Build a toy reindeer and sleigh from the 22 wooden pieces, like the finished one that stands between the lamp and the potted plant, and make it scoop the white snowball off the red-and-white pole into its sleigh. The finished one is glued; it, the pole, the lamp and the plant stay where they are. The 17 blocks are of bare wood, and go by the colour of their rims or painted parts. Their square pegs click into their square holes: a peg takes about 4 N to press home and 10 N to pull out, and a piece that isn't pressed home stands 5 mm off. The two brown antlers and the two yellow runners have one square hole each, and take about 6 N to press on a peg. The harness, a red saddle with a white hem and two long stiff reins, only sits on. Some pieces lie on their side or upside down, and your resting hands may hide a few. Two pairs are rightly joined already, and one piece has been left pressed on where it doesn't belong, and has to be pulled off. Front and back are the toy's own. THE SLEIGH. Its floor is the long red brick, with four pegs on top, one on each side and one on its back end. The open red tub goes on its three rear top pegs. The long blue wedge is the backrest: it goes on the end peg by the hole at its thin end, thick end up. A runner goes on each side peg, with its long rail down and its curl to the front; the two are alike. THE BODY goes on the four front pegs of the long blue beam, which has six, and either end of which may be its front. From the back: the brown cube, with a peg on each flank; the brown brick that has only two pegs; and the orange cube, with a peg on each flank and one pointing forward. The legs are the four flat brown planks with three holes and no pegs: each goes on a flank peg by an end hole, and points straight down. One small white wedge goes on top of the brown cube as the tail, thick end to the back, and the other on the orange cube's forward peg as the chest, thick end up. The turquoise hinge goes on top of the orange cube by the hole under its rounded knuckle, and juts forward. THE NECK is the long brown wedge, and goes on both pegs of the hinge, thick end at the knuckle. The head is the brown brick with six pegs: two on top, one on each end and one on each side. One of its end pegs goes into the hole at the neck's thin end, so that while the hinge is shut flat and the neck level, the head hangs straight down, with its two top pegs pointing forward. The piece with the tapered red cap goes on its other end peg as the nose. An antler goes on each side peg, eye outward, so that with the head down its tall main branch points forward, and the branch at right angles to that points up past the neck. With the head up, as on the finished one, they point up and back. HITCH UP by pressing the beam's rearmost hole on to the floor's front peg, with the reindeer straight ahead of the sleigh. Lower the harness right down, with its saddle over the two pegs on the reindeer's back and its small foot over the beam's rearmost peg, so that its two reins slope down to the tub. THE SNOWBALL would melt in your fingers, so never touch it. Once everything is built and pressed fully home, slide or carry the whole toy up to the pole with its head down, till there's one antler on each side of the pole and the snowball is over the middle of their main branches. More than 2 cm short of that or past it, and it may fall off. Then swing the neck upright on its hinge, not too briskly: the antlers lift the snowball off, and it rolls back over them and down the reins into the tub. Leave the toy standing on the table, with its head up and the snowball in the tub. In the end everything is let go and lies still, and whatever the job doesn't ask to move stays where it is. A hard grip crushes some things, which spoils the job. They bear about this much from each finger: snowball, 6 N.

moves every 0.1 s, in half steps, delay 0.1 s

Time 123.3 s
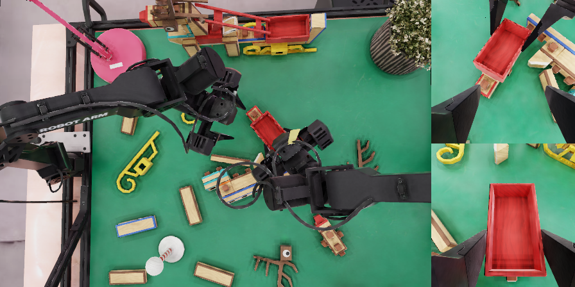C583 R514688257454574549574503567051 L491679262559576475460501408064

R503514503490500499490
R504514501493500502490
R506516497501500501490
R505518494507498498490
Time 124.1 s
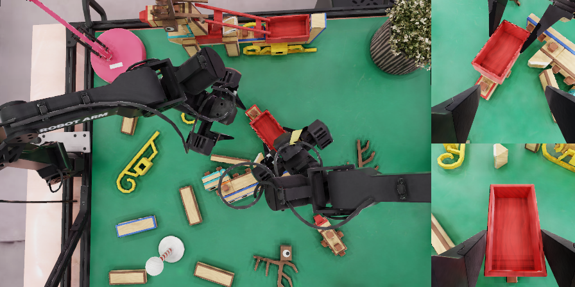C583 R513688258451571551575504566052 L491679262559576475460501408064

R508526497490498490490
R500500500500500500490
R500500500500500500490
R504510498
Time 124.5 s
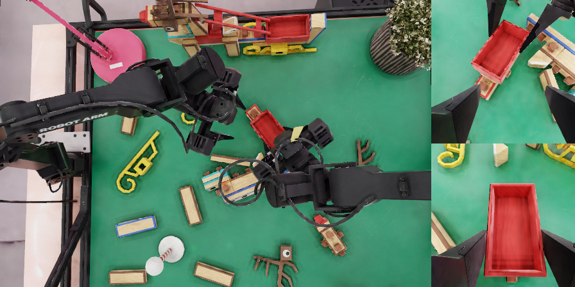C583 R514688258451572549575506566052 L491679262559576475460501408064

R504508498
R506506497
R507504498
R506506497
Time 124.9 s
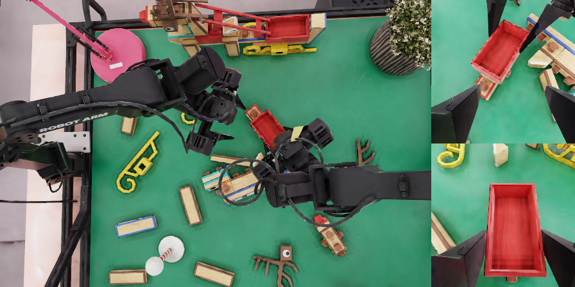C583 R514689258451572548575506566052 L491679262559576475460501408064

R499492501501500501490
R495478506504502507490
R496484504504502504490
R499492501
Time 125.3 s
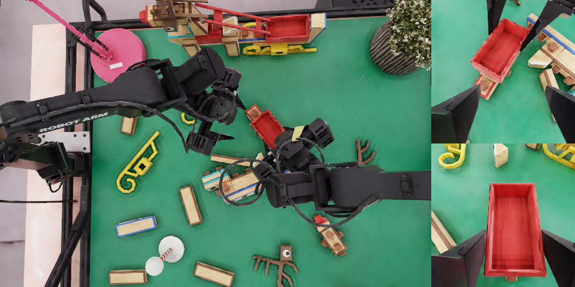C583 R514687258450572549575507566052 L491679262559576475460501408064

hold
hold
hold
hold
R500502500500500500514
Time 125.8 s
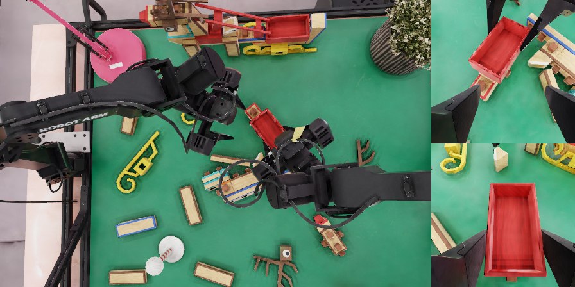C583 R513686259450571550575506566052 L491679262559576475460501408064

R500500500500500500514
R501500501500500500511
hold
hold
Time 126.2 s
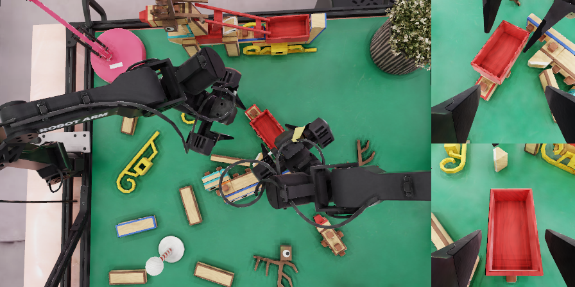C583 R513686259450571550575506566064 L491679262559576475460501408064

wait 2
R511484485
R520466472
R515470475486500492505
R508482486472500480505
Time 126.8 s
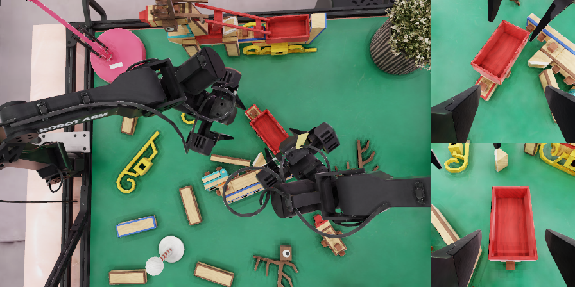C583 R516682256451572549575506566065 L491679262559576475460501408064

R504490493470500480500
R507494493475500483500
R506498497487500491500
hold
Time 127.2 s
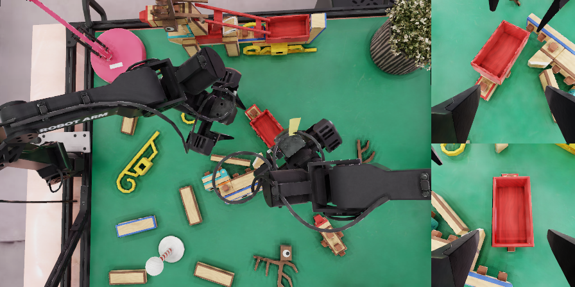C583 R517680254460585535576509564068 L491679262559576475460501408064

hold
hold
hold
R493516504498500496500
R488532510497500494500
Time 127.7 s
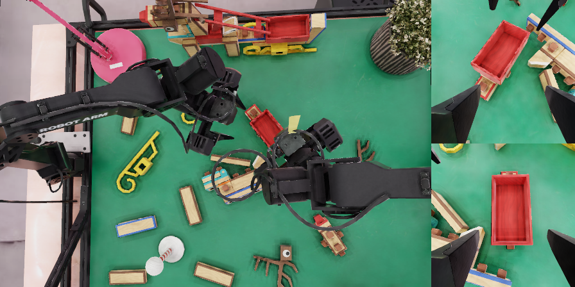C583 R517681254461586534576509564068 L491679262559576475460501408064

R485538516
R486538517
R489530515
R493522510
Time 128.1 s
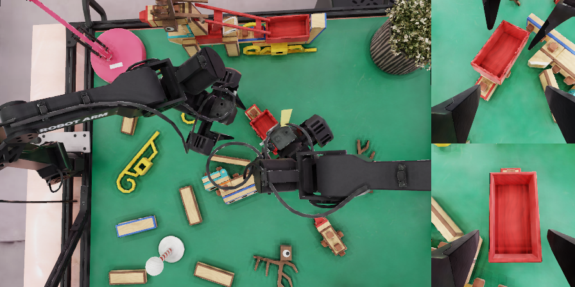C583 R514688257463587533576508564068 L491679262559576475460501408064

R495514506
R499510501
R499504501500500500468
R500504500499500499468
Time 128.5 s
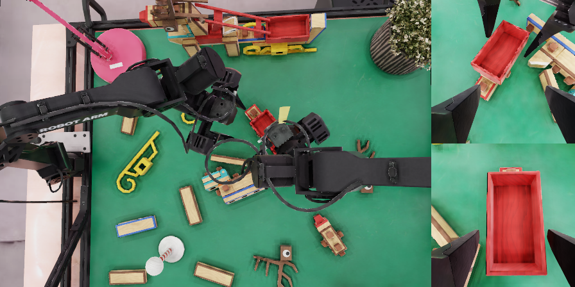C583 R513690258463587533576508564063 L491679262559576475460501408064

R500502500500500500479
R500500500500500500486
R500502500500500500486
R500502500501500499486
R500500500
hold
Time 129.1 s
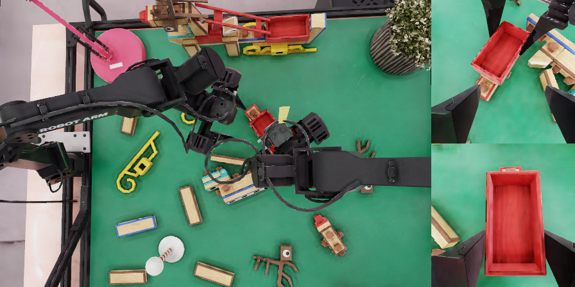C583 R513690258463587533576508564052 L491679262559576475460501408064

hold
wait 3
R500488500
R501478499
R500478500500502503490
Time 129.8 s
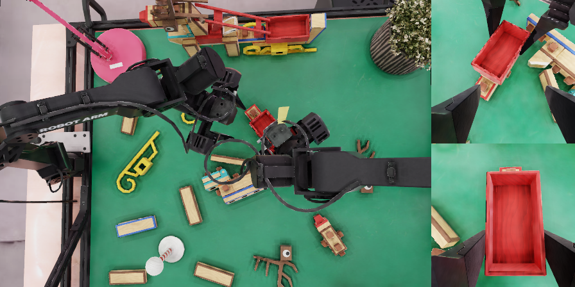C583 R514689258464587533576507564052 L491679262559576475460501408064

R500482503502502504490
R501492501
R500496500
hold
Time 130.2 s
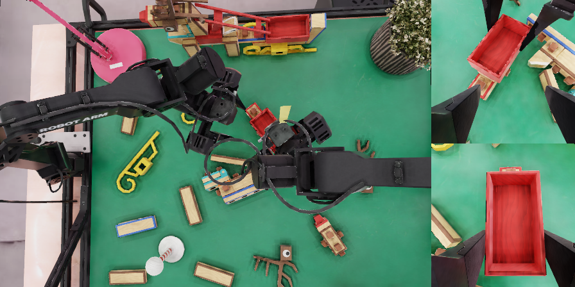C583 R514687258463586534577508564052 L491679262559576475460501408064

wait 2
R500488500
R500482500
R500492500
R503506500
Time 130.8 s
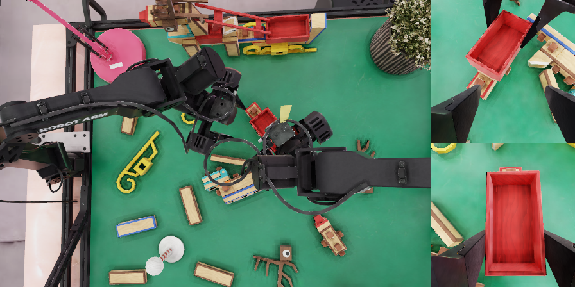C583 R514685258463586534577508564052 L491679262559576475460501408064

R503508500
hold
hold
hold
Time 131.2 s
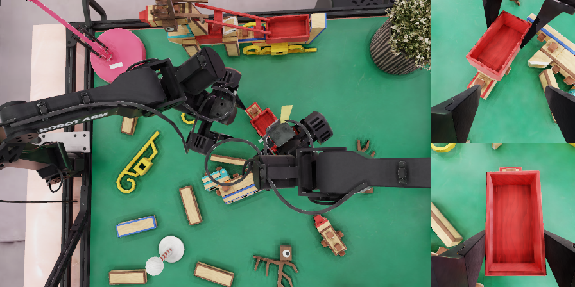C583 R514686258463586534577508564052 L491679262559576475460501408064

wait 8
R501500499501502501490
R504500498
R504502498
hold
R501504501
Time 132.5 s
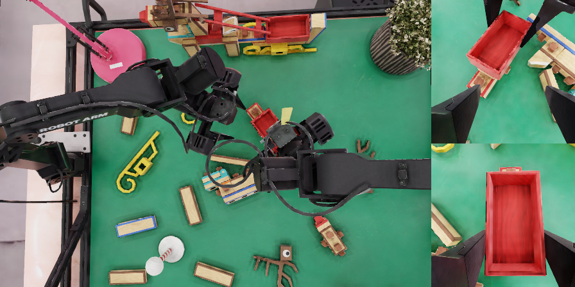C583 R514686258463586535577508563052 L491679262559576475460501408064

R500504500
R500506500
R500506500
R501508501
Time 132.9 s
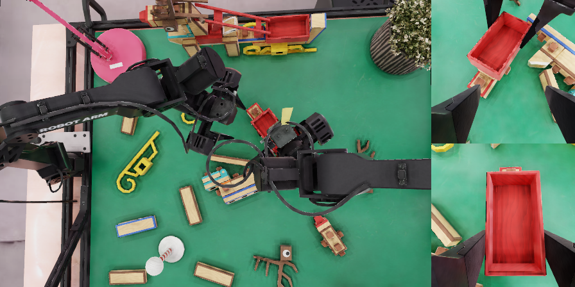C583 R514686258463586535577508563052 L491679262559576475460501408064

R499508501
R500508500
R500510500
R503510500499500499490
